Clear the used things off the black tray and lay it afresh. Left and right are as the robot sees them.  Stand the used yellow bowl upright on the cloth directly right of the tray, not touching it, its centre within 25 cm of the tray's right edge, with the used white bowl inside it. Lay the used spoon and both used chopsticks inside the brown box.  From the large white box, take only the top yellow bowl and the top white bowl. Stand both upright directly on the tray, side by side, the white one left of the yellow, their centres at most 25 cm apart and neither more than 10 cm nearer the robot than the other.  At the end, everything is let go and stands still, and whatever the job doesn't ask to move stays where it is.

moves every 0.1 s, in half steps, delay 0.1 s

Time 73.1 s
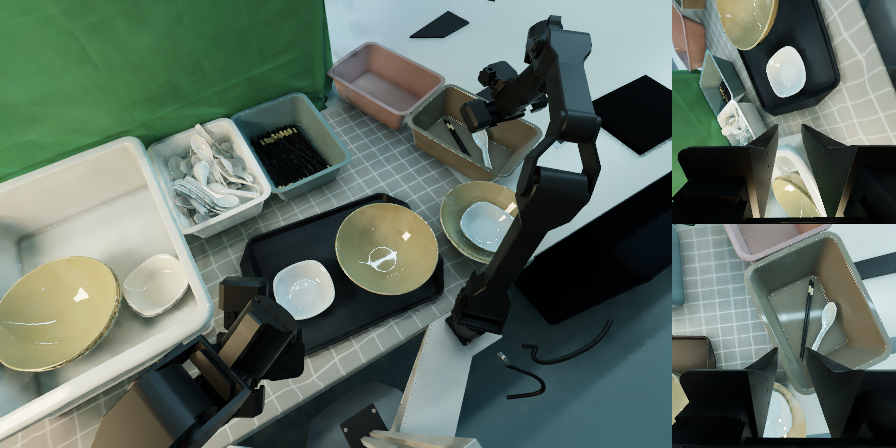C559 R584638400486592536592498540031 L464632285495582557495557418026

L411434471490474494500
L414434470488476493500
L414434470488476493500
L433448476497480494500
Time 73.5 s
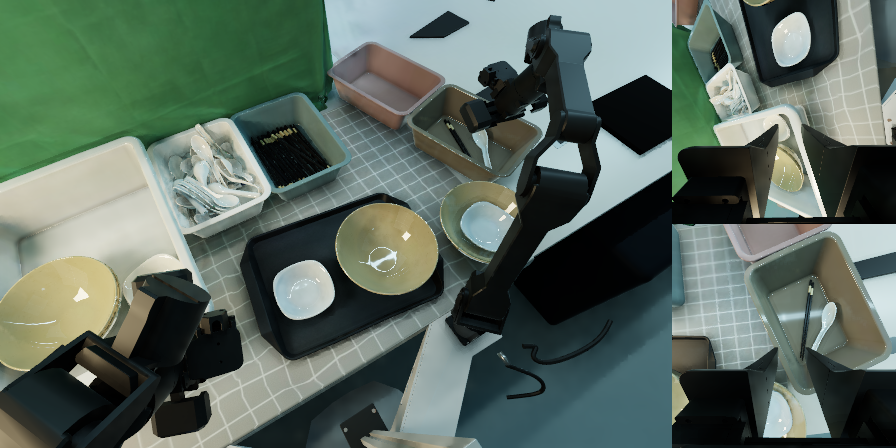C559 R584638400486592536592498540031 L446618280489586549514550415026

L452464483506486494500
L478484495505494496500
L492494498
hold
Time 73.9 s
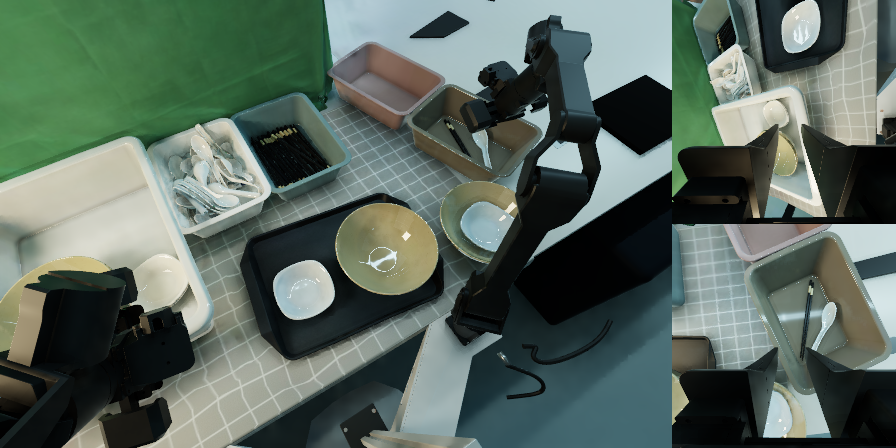C559 R584638400486592536592498540031 L438611277488586549523551417026

hold
hold
hold
hold
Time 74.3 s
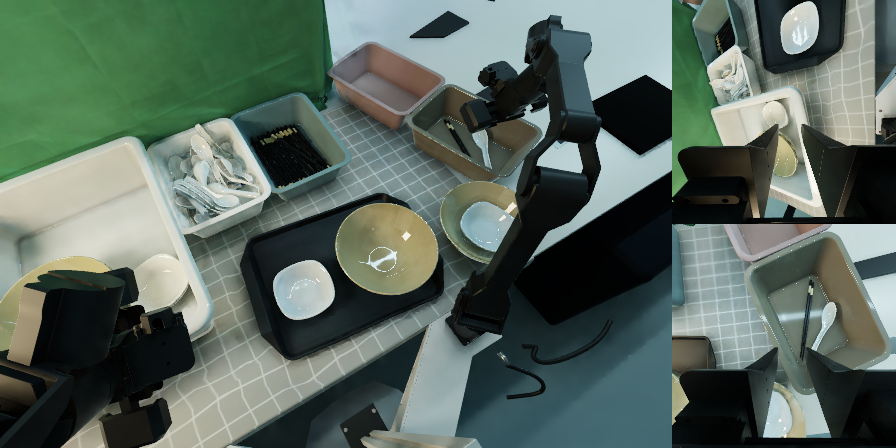C559 R584638400486592536592498540031 L438611277489586549522550417026

hold
hold
hold
hold
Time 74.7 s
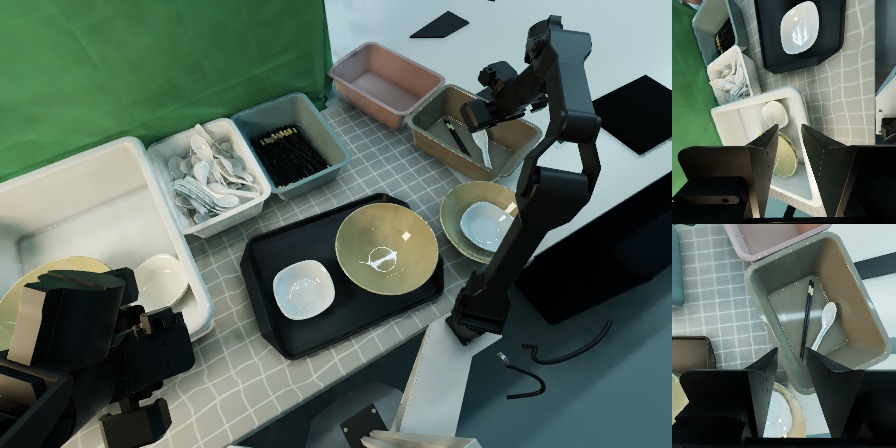C559 R584638400486592536592498540031 L438611277489586549522550416026

hold
hold
hold
hold
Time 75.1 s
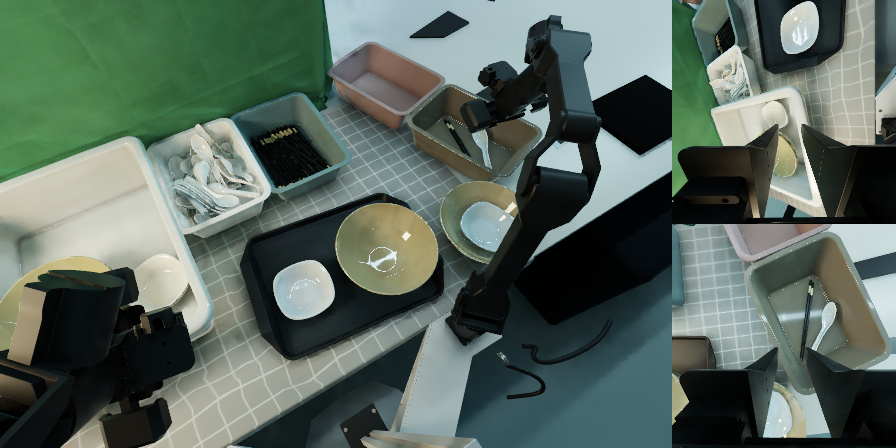C559 R584638400486592536592498540031 L438611277489586549522550416026

done
